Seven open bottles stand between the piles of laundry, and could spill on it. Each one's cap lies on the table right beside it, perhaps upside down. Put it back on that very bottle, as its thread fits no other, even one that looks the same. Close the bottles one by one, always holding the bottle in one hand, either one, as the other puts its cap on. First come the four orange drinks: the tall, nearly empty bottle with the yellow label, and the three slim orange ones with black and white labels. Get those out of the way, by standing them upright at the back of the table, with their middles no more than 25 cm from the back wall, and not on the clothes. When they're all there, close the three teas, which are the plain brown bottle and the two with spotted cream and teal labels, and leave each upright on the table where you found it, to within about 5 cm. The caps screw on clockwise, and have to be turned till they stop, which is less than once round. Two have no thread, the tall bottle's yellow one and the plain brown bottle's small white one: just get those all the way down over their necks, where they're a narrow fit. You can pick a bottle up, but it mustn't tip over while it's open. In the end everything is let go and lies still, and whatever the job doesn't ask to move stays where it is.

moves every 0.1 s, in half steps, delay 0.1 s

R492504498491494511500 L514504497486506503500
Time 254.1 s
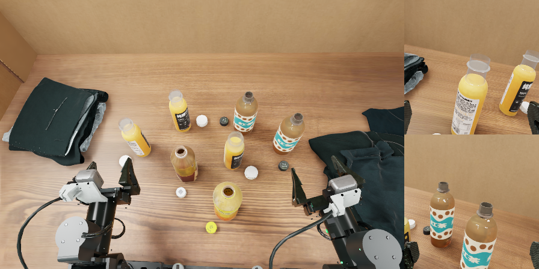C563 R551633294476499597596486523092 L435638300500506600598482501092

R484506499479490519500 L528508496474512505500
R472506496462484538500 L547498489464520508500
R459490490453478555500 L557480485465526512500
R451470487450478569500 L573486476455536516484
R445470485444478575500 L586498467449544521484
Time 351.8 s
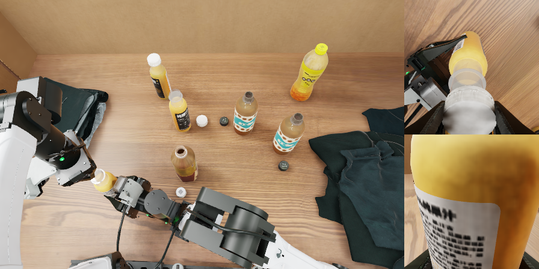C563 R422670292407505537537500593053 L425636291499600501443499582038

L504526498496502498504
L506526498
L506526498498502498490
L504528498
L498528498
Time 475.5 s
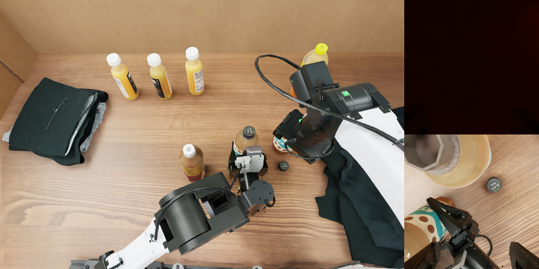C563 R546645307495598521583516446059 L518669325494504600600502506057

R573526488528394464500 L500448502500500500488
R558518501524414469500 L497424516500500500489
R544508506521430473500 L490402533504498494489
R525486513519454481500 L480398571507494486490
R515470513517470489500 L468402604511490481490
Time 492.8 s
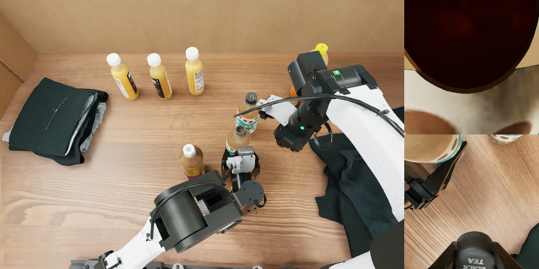C563 R539644314485599507558503581029 L514669325495504600600500505055

R457434528521390481490 L498506498
R457436528523390481490 L498506498
R453444525521388479490 L498506498
R451452523519390479490 L498506498
R447468519515390479490 L498506498
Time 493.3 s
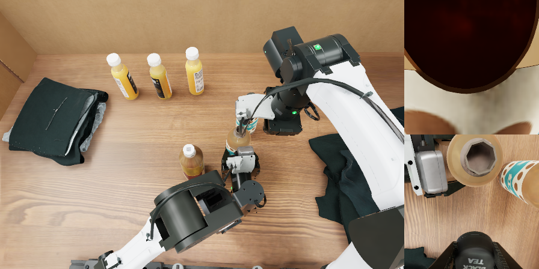C563 R527633318489599507488492599029 L514669325495504600600500505055

R445480515511392479490 L498506498
R447492511507398482490 L498506500
R448500509505404482490 L498506498
R462500508505422486490 L498506498
R472498508505438488490 L498506498
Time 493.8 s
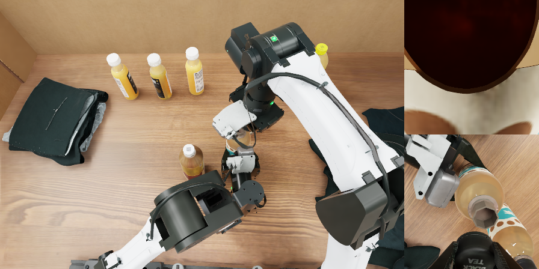C563 R515633318496600503433495574029 L514669325495504600600500505055

R488492509506462492490 L498506498
R496490508506476496490 L498506498
R500488506506486496490 L498506498
R502488506504490498490 L498506498
R502488506504494498490 L498506498
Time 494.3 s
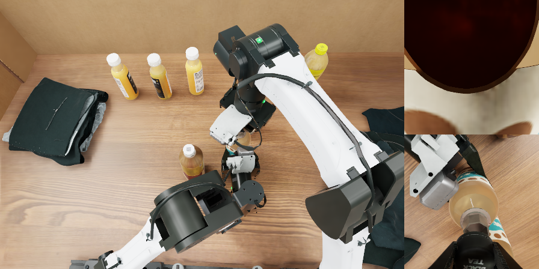C563 R514634319497600503423496564029 L514669325495504600600500505055

R500488506504494498504 L498506500
R500492506504496498490 L498506498
R500496504502498498493 L498506498
R500500500500498498493 L498506498
R500500500500500500493 L498506498
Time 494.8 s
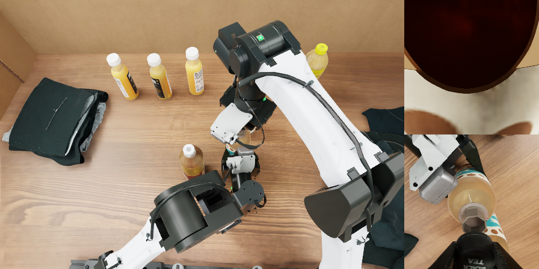C563 R514633319498600504421496562029 L513669325495504600600500505055

L498506498
L498506498
L498506498
R496510498498500498490 L498506498
R494522496494500496490 L498506498
R494528496492500494490 L498506498
R498532498492502494490 L498506498
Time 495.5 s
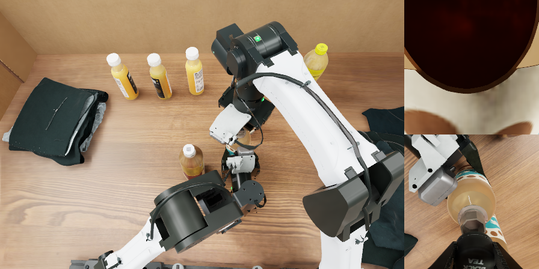C563 R513634319499600503421497561029 L513669325495504600600500505055

R502530498492502496490 L498506498
R504526496492502496490 L498506498
R504534494492502496490 L498506498
R504542496494502496490 L498506498
R504540496494502496490 L498506500
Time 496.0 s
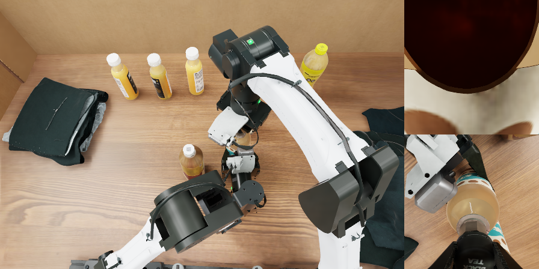C563 R513639319501600499421501561029 L513669325495504600600500505055

R504530496 L498506498
R504520498 L498506498498500504514
R504520496 L498506498
R504520496 L498502498498500504496
R504514496 L502480502504500496488
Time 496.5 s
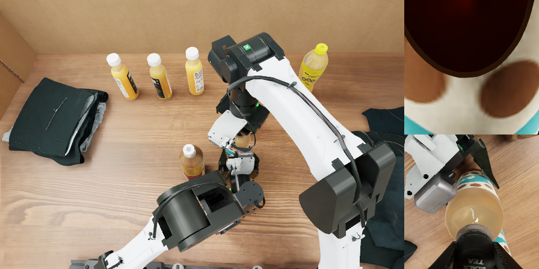C563 R513641319501600499420501561029 L513672324496506600600504504065

R506512496 L500476502504498494494
R506512496 L500478504504498494500
R506512496 L500478502504498494500
R504512496 L500478502504498496500
R504510496498518498490 L500478502504498496500
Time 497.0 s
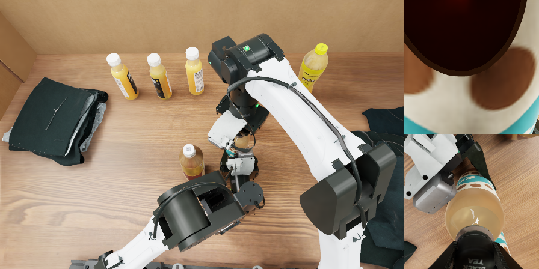C563 R513641319501600500420501561029 L513673324496506600600505504059

R504510496496534498490 L500478502504498496500
R504510496496562498490 L500480502504498496500
R504510496496584498490 L500480502
R504510496496606498490 L502480504504498496500
R504510498496618498490 L502480504504498494500
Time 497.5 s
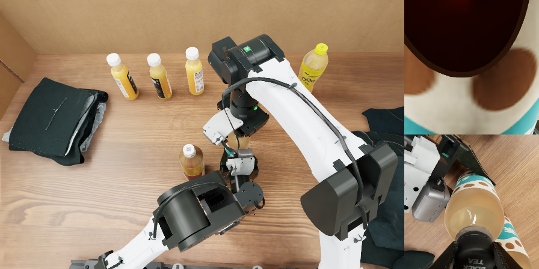C563 R513641319501600500447500584029 L513673324496506600600505504059

R504510498496624498490 L502482504504498494500
R502510498496628498490 L502482504504498494500
R502510498496630498490 L504484504502500494500
R502510498496630500490 L504484504
R502510500496628500490 L504484504
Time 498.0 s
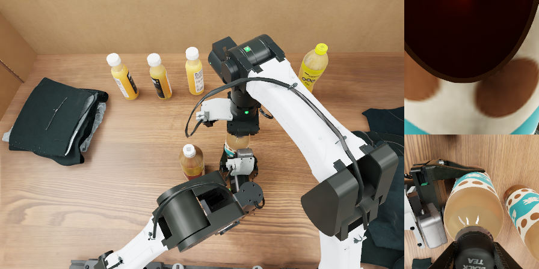C563 R513641319500600500511500599029 L512672324495506600600505505059

R502510498496626500490 L506486504
R502510498496616498490 L506488504
R502510500496612498490 L504490500502500498506
R500510502496586500490 L502494498
R500510502498560500490 L500496498
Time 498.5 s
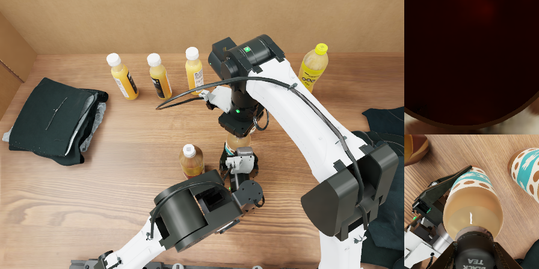C563 R513641318501600499568500573029 L513671325497506600600503503060

R498510502498542500490
R498510502498530500490
R498510502498520500490
R498510504498516500490
R498510504498512500490
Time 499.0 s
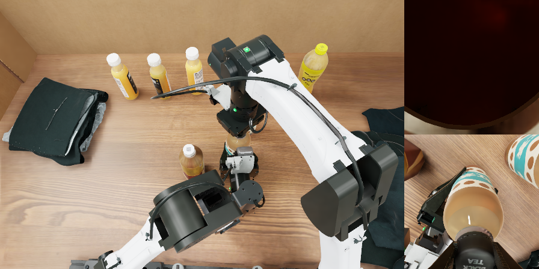C563 R513641318501600499578500563029 L513670325496505600600503504059

R498510504498508500490
R500510504498506500490 L502504500
R500510504 L502504500
R500508502 L502504500
R500508504 L502504500
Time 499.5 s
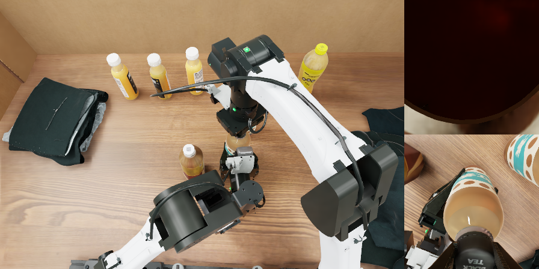C563 R513641318501600499580500560029 L513670325495505600600503505059

R500508504 L502506500
R498508502498528498490 L502504500
R496506502498556498490 L502506500
R494506502498596500490 L502506500
R492504504498630500490 L500506500
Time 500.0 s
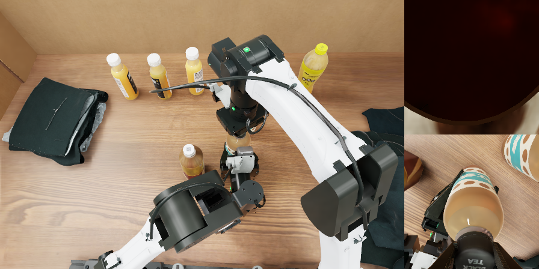C563 R513641318501600499587500548029 L513669325495504600600502505059

R492504506498654500490 L498508500
R491502511500670500490 L496508498
R489502511500678502490 L494508498498496506500
R489502511502688502490 L490510499498494508500
R488500509502684504490 L488510499498494508500
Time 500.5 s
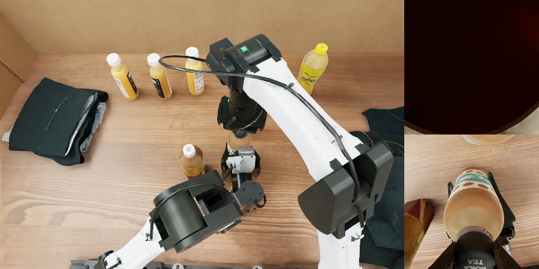C563 R513641318503600499592497461029 L515669325497504600600499503061

R488500507500678504490 L490512501498496508500
R488500507500648504490 L490512501498498508500
R488500509502618504490 L494512500496500508500
R490500509502582504490 L498512498496500506500
R492500508502552504490 L502512498498504504500
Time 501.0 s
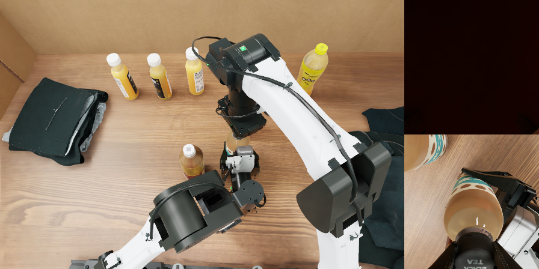C563 R512641318502600498539497408029 L512668325493504600600501507061

R494500508502530502490 L506512498498506504500
R494500508502516502490 L508512498498508502500
R496500508502508500490 L510512497498508502500
R496500508 L510512497498508500500
R496500508 L510512497498508500500
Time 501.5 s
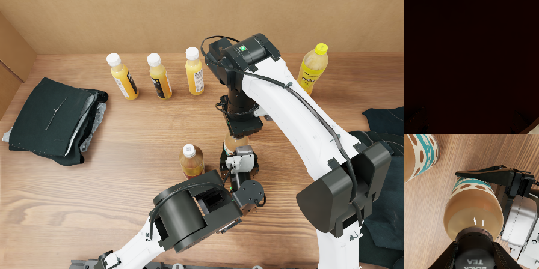C563 R512641318501600498527498404029 L512668325492503600600502508058

R496500508 L508512498498508500500
R496500508 L508510498498506500500
R496500508 L506510500498506500500
R498500506 L506510500
R498500506 L506510500
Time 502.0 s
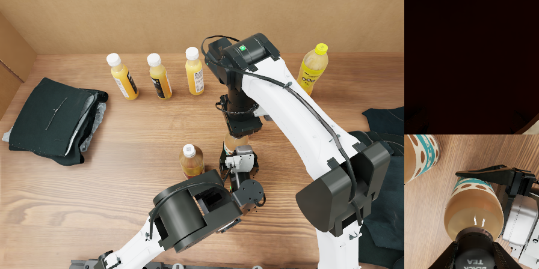C563 R512641318501600498526498403029 L512668325492503600600502508058

R498500506 L506510500
R498500506 L506510500
R498500506 L504510500
R498500504 L504510500
R498500504 L504510500
R498500504 L504508500
R500500504 L504510498
R500500504 L504510498
R500500504 L504508500
R500500504 L504508500498504502534
R500500504 L504508500498504502534
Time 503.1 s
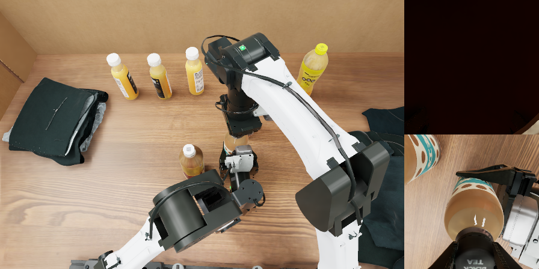C563 R512641318501600498525498403029 L513670325495504600600503505075

L498498498500498500516
L492490500502494498500
L491486480502492496500
L492486460502492496500
L493482444504492496500
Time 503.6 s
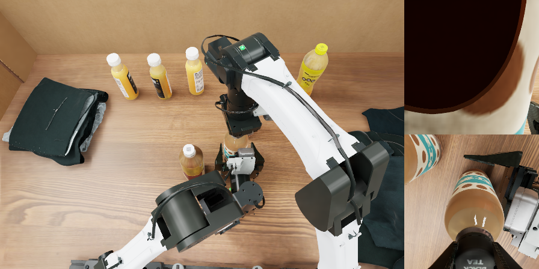C563 R511641318501600498525498403029 L513673323498506600600505502091

L497474438504492494500
L493456448502490502500
L490438456501490510500
L490416470503492514500
L491408476501494518500
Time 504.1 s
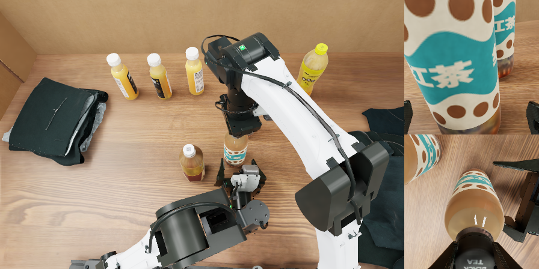C563 R511641318501600498525498403029 L514671311499510600599517499091

L487406479498502532500
L485398479496508538500
L485388479493518548500
L489384481491528555500
L481382479493534550500
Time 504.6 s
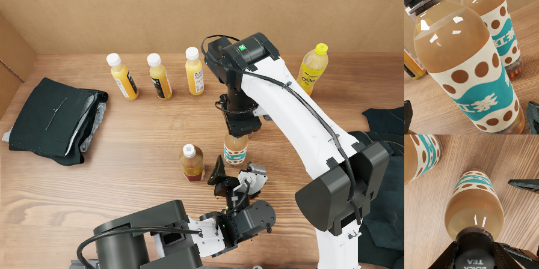C563 R511641318501600498525498403029 L510659307501519598588547490091

L471386478493538546500
L443388487494532528500
L420384502493524510500
R500498502500496500527 L405396521492504470500
R500496502500496500527 L408414533489490439500
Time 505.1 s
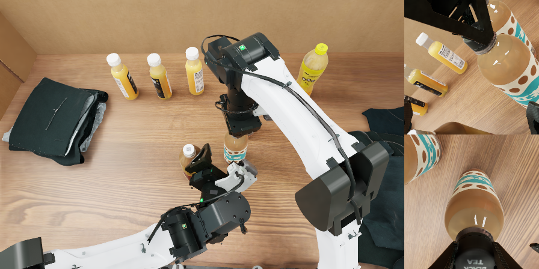C563 R511641319501600499525498403039 L496637305515530594571563469091

R502492500500496500515 L418440541487478417500
R502476500504496502500 L428454546487470405500
R502442500514496507500 L437460559489462400500
R500420500521496511500 L440462573491456400500
R504404492529486512500 L437462600497452416500
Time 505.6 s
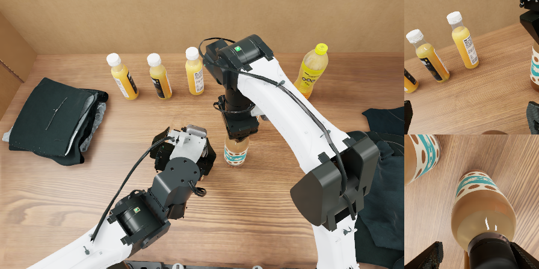C563 R511643320502600497525497403054 L478632317509534593597516485091

R505388486537476514500 L434464620504450434500
R510388469545456510500 L436484618510460471500
R516406455548438501500 L438500608514470503500
R513438445550422491510 L452504575511482523500
R515462445551412485510 L463498552510490534500
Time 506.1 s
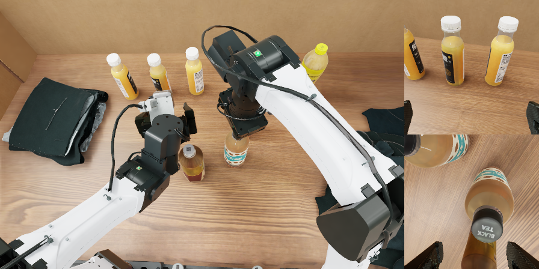C563 R511632318494598519543519412057 L467637337492534594599497510091

R517478449553408477516 L478474529511494525500
R519486453557408471512 L481468517509494516500
R520496455558410465518 L483464511509494510500
R524504457560412459513 L485462511510492503500
R530516464561416451510 L487462511510492503500
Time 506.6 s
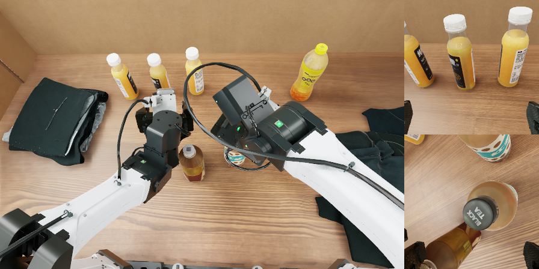C563 R510635311484585550586536465087 L465640341488533594599509509091

R534526470565422444505 L487462511510492501500
R531538486561432441500 L489464511510494499500
R526544501559440441500 L492472506508494500500
R521538511545456447500 L496482502506498500500
R518528507534468456500 L498486500
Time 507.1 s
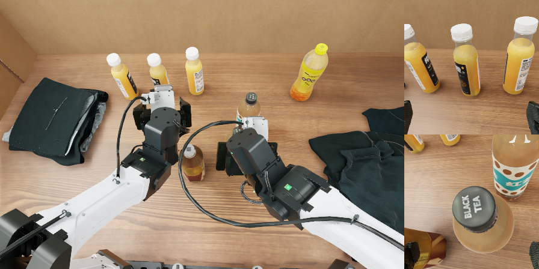C563 R512646311481568571598517511091 L463636342485530594599510513091

R512504503522480471500 L502490500
R512498495513486481500 L500494498
R508490494507492490500 L500494498
R506486494506494496500 L500494498
R504484494506496498500
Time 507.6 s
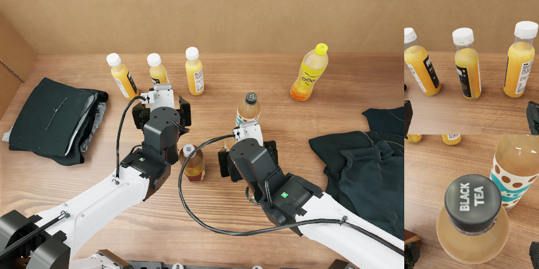C563 R514649312483563575598500522091 L463635342485528595599510513091

R504484494506496500500
R504486494
R502484496
R500488498
R500494498
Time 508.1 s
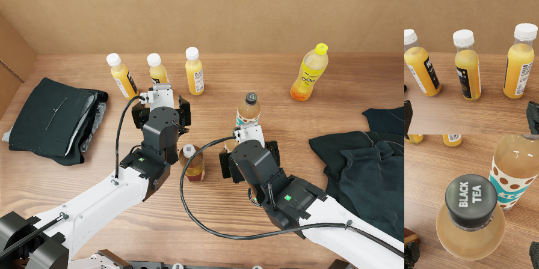C563 R514648312482562576597499524091 L463635342485528595599510513091

hold
hold
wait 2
R492512508
R487524519
R486542531
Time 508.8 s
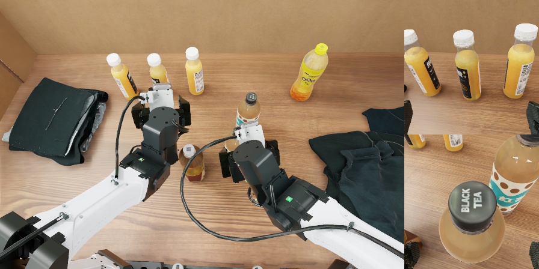C563 R513647313480559578597501524091 L463635342485528595599509513091

R488556537494502494500
R492552534494500494500
R496540534494500496500
R499520526496500500496
R497508518
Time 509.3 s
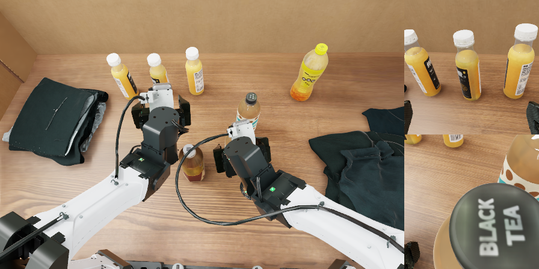C563 R511655318483561577597498524091 L463635342485528595599509513091

R495498514498498502493
R495500514498500502494
R495498514498500502492
R495498514498500502495
R495494514500500504493
